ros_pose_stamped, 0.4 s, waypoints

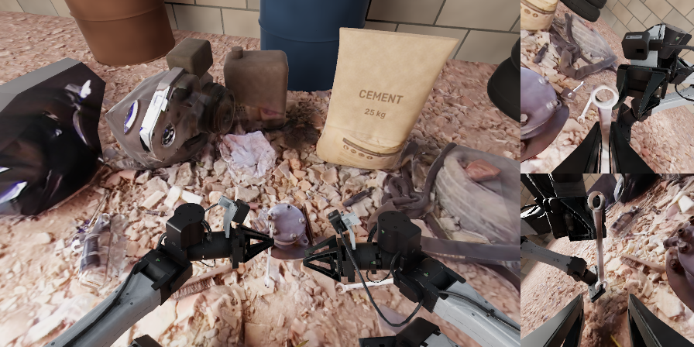R 171 -70 282, 13 96 -23, 72 -25 -65, 41. L 207 24 304, 14 -97 -22, -76 -25 60, 10. Camera -51 41 850, 64 -2 -77, -5 -100 -2
right_pose: {position: {x: 0.1714, y: -0.0698, z: 0.2822}, orientation: {x: -0.735, y: -0.272, z: -0.293, w: 0.547}}
right_gripper: {position: 0.0412}
left_pose: {position: {x: 0.2071, y: 0.0243, z: 0.3041}, orientation: {x: 0.725, y: -0.291, z: 0.311, w: 0.541}}
left_gripper: {position: 0.0103}

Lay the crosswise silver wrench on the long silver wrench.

right_pose: {position: {x: 0.1349, y: -0.0558, z: 0.3298}, orientation: {x: -0.645, y: -0.293, z: -0.286, w: 0.645}}
right_gripper: {position: 0.0418}
left_pose: {position: {x: 0.1647, y: 0.0109, z: 0.3653}, orientation: {x: 0.647, y: -0.294, z: 0.293, w: 0.639}}
left_gripper: {position: 0.0000}
